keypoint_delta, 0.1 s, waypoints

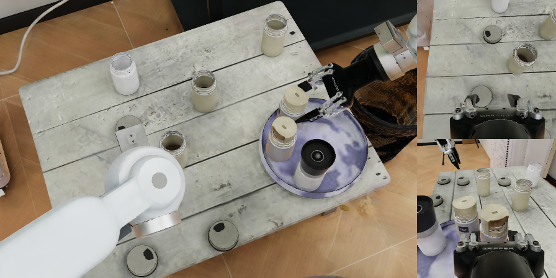R 168 883 520, -80 58 -18, -22 -1 97, 53. L -108 860 329, -12 94 33, 94 0 35, 62. Camera 1265, 0 89 46, 100 0 0

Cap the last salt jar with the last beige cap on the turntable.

R502508498491500540509501461 L489516485503500502495500498
